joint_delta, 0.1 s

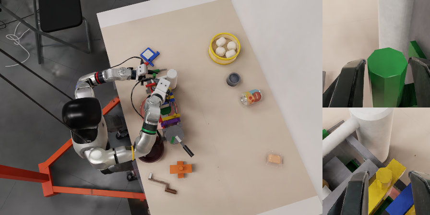R joints -97 -14 39 25 92 67 -29, 358 120 197, 49 57 -65, 75 -66 -1, 26. L joints 1 41 13 -21 -40 30 -6, 339 238 91, 94 -17 -29, -19 -98 -2, 29. Camera 224 -340 1413, 7 29 -95, 97 -24 0

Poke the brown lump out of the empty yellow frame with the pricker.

R500504501495499496494499 L499496496496499492492499
